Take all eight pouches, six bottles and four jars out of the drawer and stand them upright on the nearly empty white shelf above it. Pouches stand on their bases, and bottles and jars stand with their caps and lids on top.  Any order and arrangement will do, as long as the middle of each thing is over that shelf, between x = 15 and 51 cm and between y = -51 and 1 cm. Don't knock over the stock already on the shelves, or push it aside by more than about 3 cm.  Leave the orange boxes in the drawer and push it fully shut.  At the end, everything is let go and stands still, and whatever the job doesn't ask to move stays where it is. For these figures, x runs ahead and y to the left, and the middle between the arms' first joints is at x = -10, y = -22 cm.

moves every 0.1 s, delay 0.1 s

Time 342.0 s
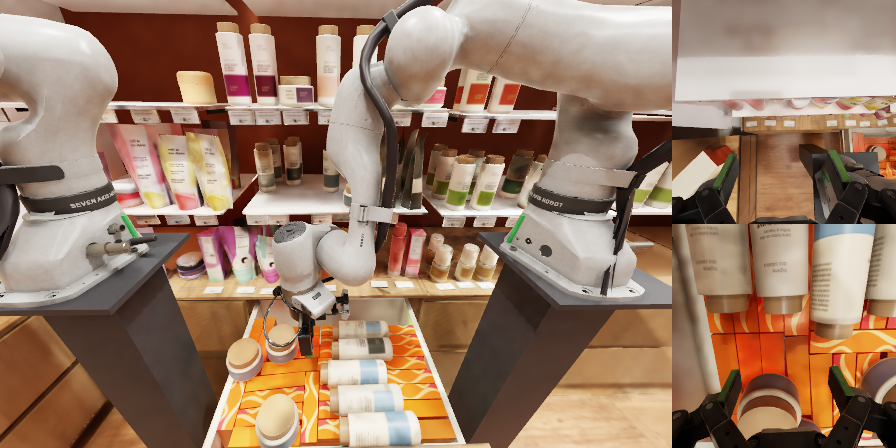C528 R485646356509600501503501400091e536486379 L326476390500587549600498503091e404465281

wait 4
R500512500
R499524500
R499528499
R497530499
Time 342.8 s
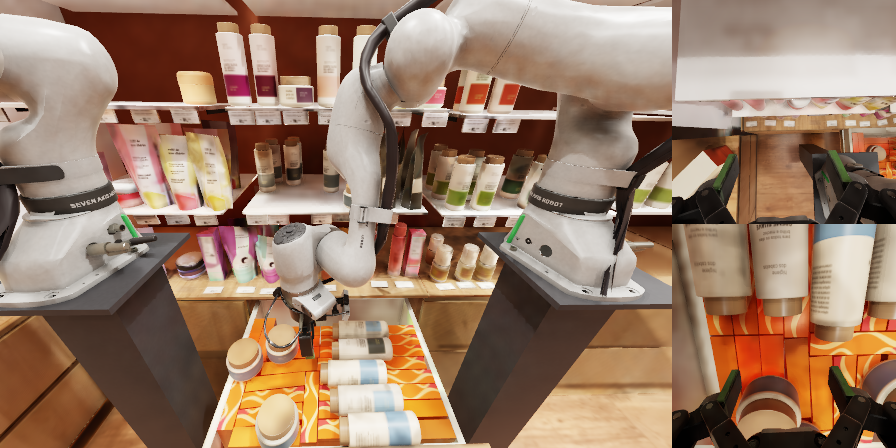C528 R486649356510600501503500400091e536488379 L326476390500587549600498503091e404465281

R496528500e502530501
R495525500e502527501
R495522500
R495520499
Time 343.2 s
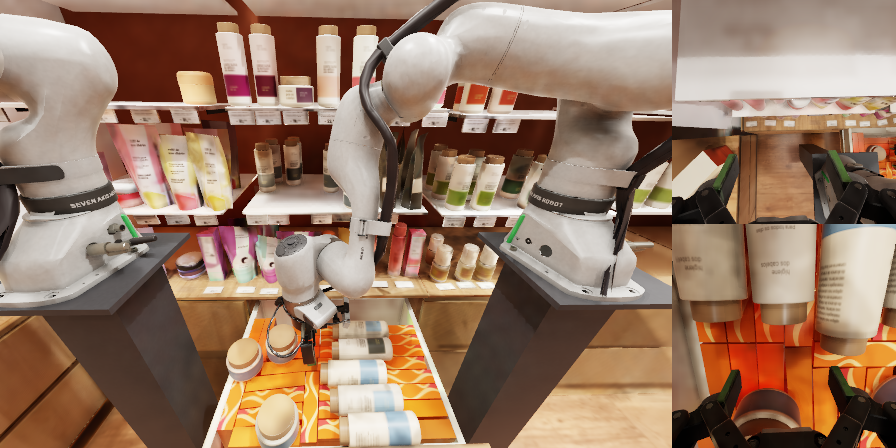C528 R486655356510600501505501400091e537494379 L326476390500587549600498503091e404465281

R496515499
R496511499
R506507500
R516504500
